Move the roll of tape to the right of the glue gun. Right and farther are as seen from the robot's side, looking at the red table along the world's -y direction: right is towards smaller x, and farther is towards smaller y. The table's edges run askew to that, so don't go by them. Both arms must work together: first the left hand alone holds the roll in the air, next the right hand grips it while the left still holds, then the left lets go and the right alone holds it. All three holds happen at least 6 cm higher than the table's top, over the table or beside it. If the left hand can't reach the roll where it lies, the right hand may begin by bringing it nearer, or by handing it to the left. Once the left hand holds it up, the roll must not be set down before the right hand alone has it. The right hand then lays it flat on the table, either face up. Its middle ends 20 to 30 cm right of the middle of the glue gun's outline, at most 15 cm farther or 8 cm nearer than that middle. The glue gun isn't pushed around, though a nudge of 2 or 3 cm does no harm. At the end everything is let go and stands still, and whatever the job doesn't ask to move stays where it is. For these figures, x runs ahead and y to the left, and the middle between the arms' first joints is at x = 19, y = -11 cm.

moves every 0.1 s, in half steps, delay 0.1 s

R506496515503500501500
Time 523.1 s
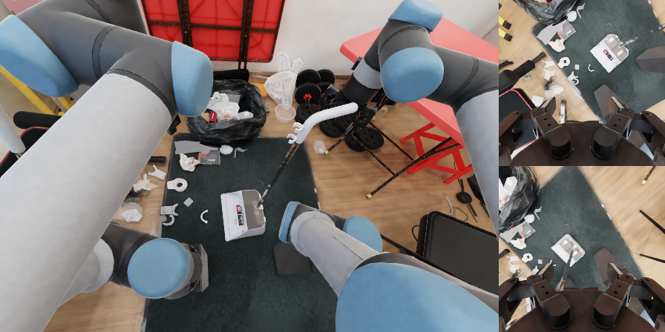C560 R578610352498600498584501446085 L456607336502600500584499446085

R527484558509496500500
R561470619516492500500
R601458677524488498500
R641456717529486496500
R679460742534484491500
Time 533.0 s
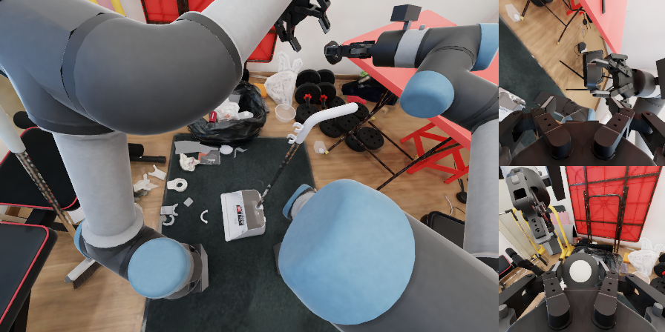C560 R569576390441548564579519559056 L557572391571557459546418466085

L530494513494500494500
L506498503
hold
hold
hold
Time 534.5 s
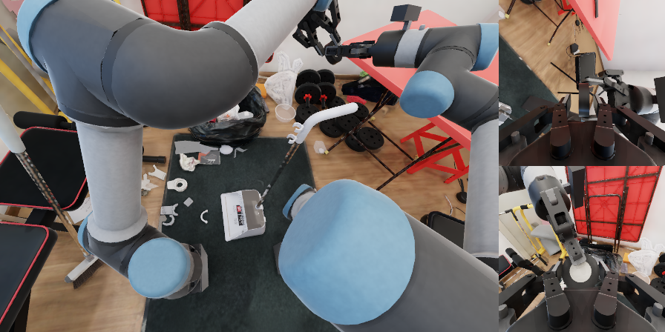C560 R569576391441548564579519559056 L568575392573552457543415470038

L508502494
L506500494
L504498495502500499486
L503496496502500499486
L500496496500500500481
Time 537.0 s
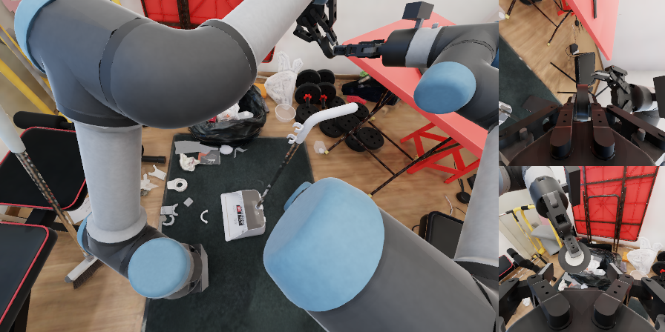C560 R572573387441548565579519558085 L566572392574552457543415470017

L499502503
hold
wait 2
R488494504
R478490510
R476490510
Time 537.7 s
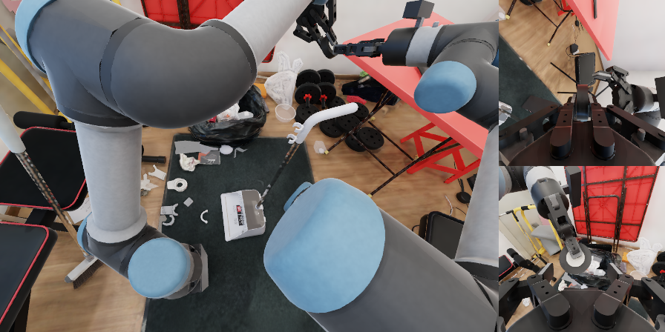C560 R571572388441548565579519558085 L566573392574552457543415470017

R480498513500500500491
R482502514499500498491
R482508517499500498492
R483512516
R490512510
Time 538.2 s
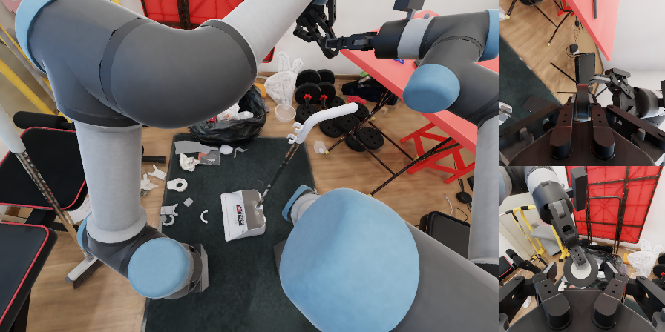C560 R567571391441549565579518558076 L566573392574552457543415470017

R494510506
R497510504
R497510504498500501489
R499508503498500501489
R500506500498500501484
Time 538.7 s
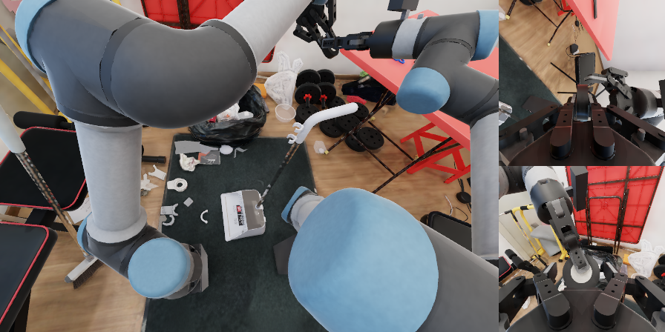C560 R566572392441549565579518558070 L566573392574552457543415470017

R500506500498500501493
R500506500498500501494
R498504501
R498504501
R498504501
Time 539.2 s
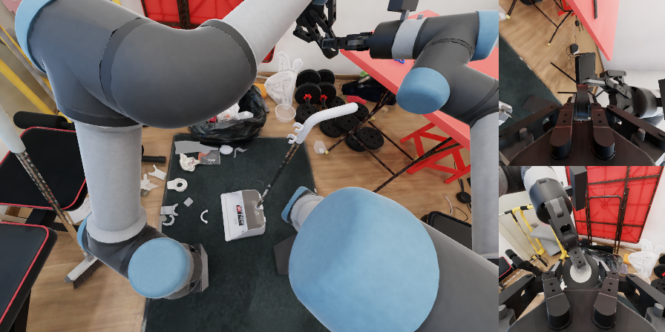C560 R566572392441549565579518558058 L566573392574552457543415470017

R500504500500500500460
R499504498500500500460
R499504498500500500460
R497504499500500500460
R498502501500500500460
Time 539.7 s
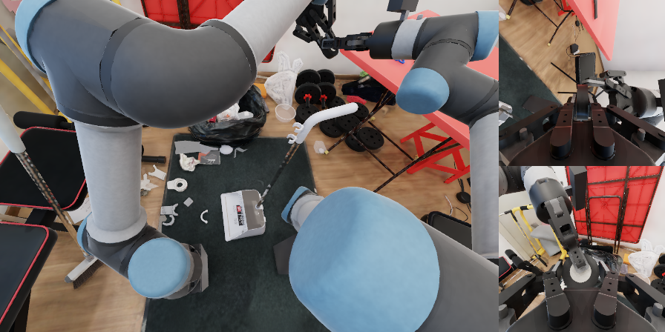C560 R566572392441549565579518558056 L566573392574552457543415470017

R499502498
R499504498
hold
L501498502499500498540
L500498500499500498540
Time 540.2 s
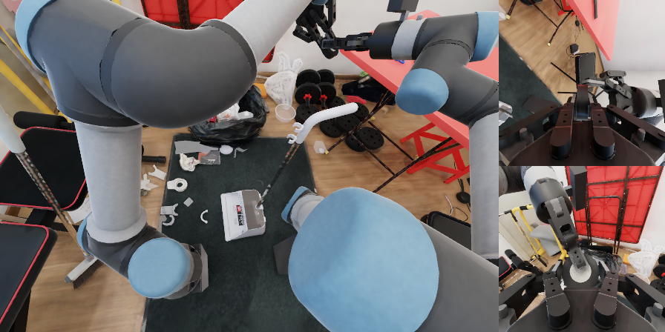C560 R566572392442549565579518558056 L566573392573552457543415470017

L500498500500500500540
L500500500500500500540
R506494494 L493492504500500500540
R511488487 L486488508500500500534
R517480482 L481484510500500500523
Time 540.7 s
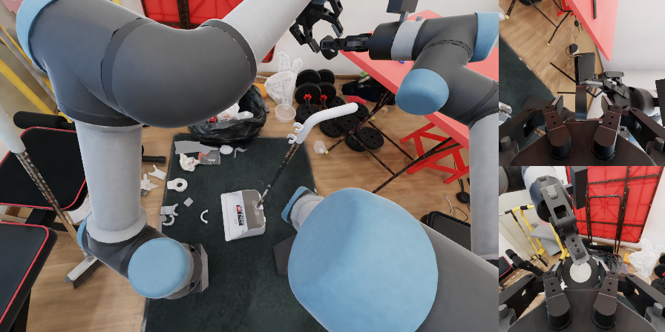C560 R566573391441549564579518558056 L566572393574552457542415470068

R517480482 L479486511500500500511
R518476483 L479486511
R518476483 L480488513
R513482491 L487494509
R507490496 L494498506
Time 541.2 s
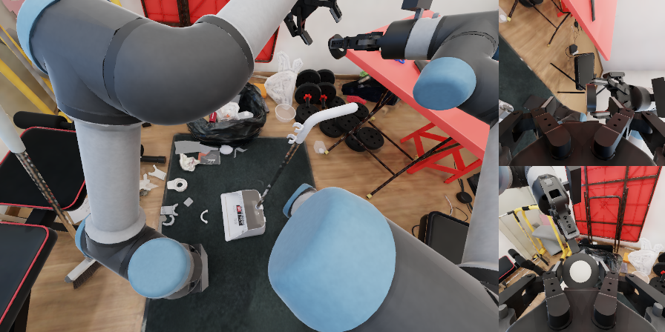C560 R569569387441549564579519558056 L562568395574552457542414470085

R503494501 L498502501
R503494501 L498504501
R503496501 L498504501
R503496501 L498504501
R501496502
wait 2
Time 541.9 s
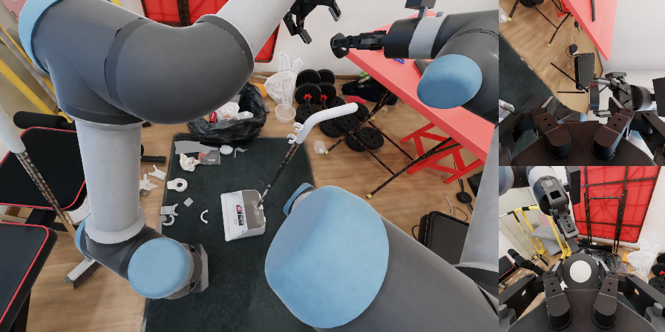C560 R570568387441549565579518558056 L561568396574552457542415470085

hold
hold
R521502509497504499490
R581512532491516496490
R669528562481532490490
R763546580473550483490
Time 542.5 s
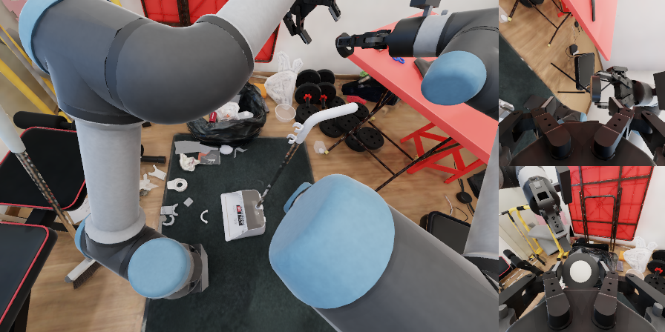C560 R578569391446552566583519553056 L561568396574552457542415470085

R695534555480536488490
R737546541477544487490
R802562522470554487490
R772554518473550487490
R784562484473552487490
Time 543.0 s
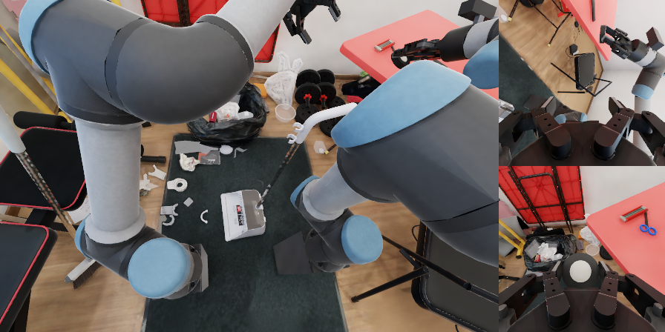C560 R638580401479571568598515515056 L561568396574552457542415470085

R814574450473560487490
R776568452476552490490
R746566430478548493490
R732566412478546493490
R705558422481540494490
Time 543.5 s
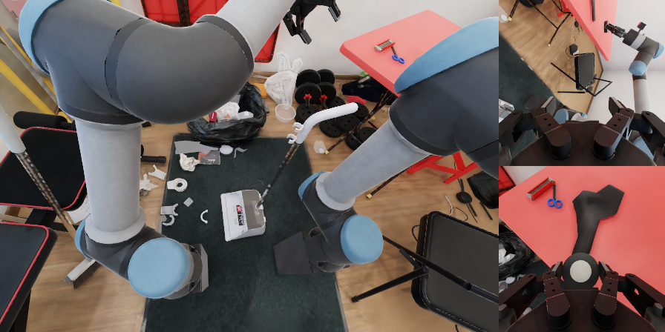C560 R696594391509583556597506475056 L561568396574552457542415470085

R645546432486530496490
R590530452492520498490
R574524460494516497490
R518506488
hold
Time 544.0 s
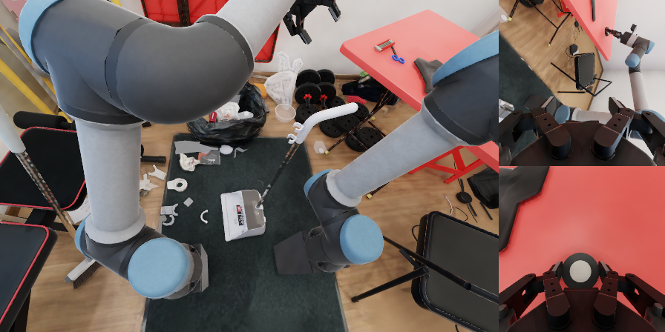C560 R725602378522587545589500455056 L561568396574552457542415470085

R500502500
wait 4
R500512500
R500520500
R500524500
R500522500
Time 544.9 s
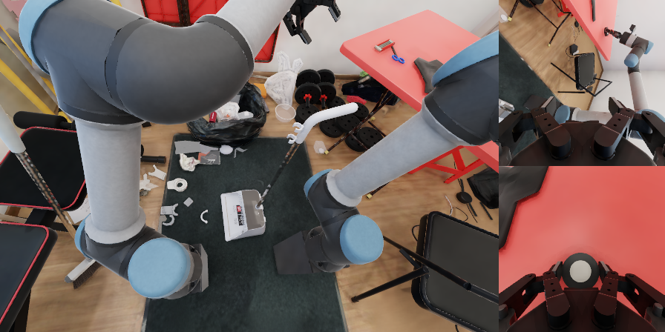C560 R725604378523587545590500455056 L561568396574552457542415470085

R500520500
R499516498
R497512499
R497510499
R500506500
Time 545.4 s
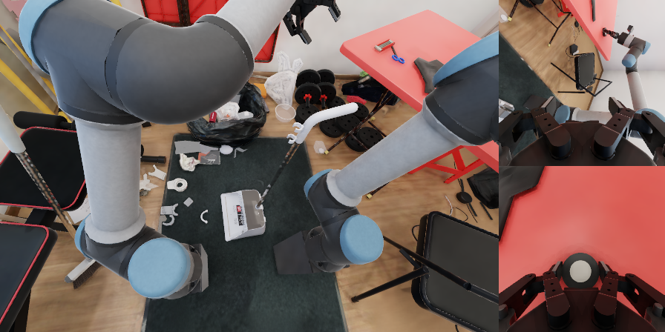C560 R725607378523587545590500455056 L561568396574552457542415470085

R500506500
R500504500500500500529
R500502500500500500529
R500500500500500500529
R499500498500500500521
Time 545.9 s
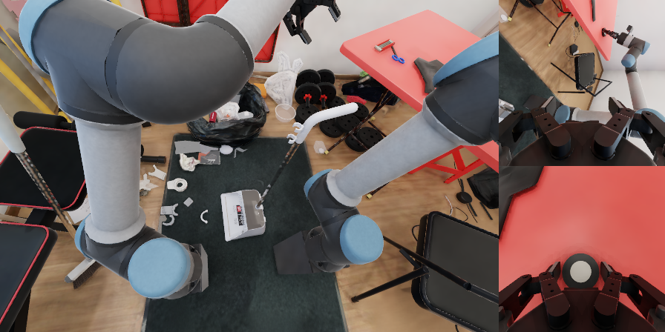C560 R725608378523587545590500455069 L561568396574552457542415470085

R497492495500500500510
R495482491
R493474488
R492470486
R494468485
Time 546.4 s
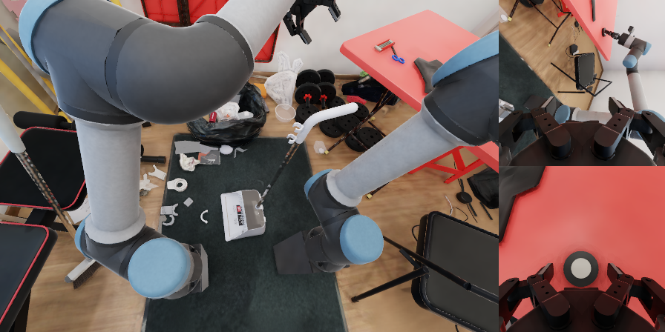C560 R724606376522587545589500455085 L561568396574552457542415470085

R494466485
R495466487
R493466488
R493466488
R494466485
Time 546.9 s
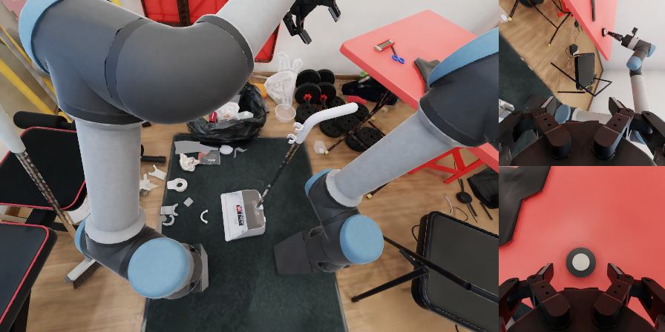C560 R722600373522587545589500455085 L561568396574552457542415470085

R494466485
R494466485
R495476491
R498484496
R500492500
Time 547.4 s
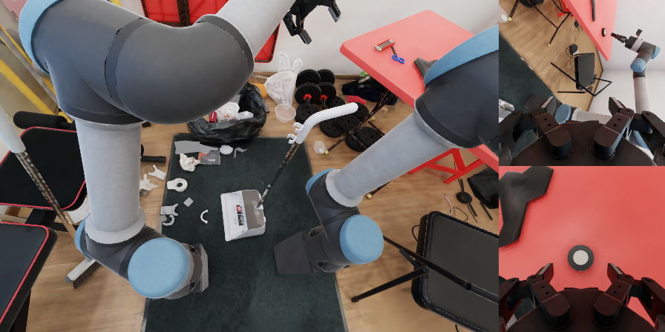C560 R721595371522587545589500455085 L561568396574552457542415470085

R500492500
R500494500
R500494500
R500496500
hold
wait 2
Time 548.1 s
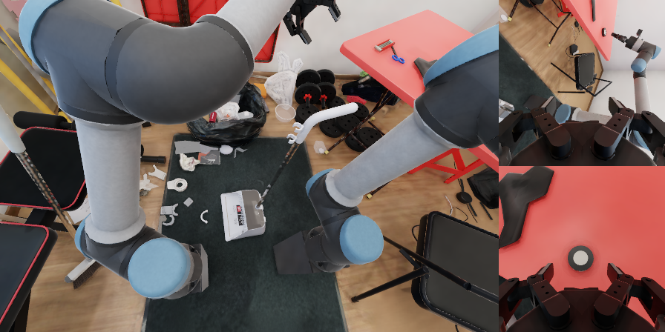C560 R721594371522587545590500455085 L561568396574552457542415470085

hold
hold
hold
hold
hold
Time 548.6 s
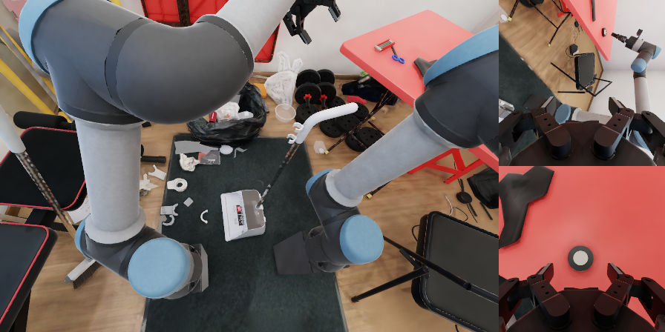C560 R721594371523587545590500455085 L561568396574552457542415470085

hold
hold
hold
hold
hold
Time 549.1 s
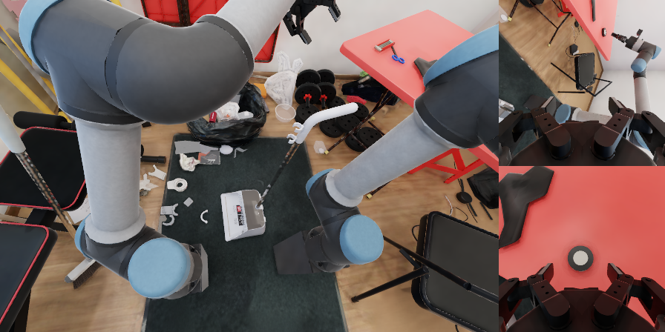C560 R721594371523587545590500455085 L561568396574552457542415470085

done
